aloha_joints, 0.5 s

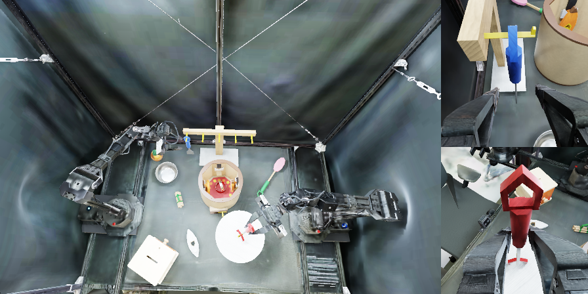R joints -2 -34 25 40 47 -46, -94 -125 381, -44 76 -47, 86 52 3, 17. L joints 71 -4 26 -64 59 100, 312 185 228, 5 -84 -54, -100 -4 -3, 42. Camera -204 -17 1252, 44 0 -90, 3 -100 1
[1.243, -0.070, 0.446, -1.118, 1.027, 1.738, 0.69, -0.033, -0.591, 0.432, 0.690, 0.826, -0.811, 0.28]

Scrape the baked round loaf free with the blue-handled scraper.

[1.245, -0.040, 0.403, -1.150, 1.061, 1.759, 0.68, -0.061, -0.566, 0.669, 0.987, 0.787, -1.201, 0.00]
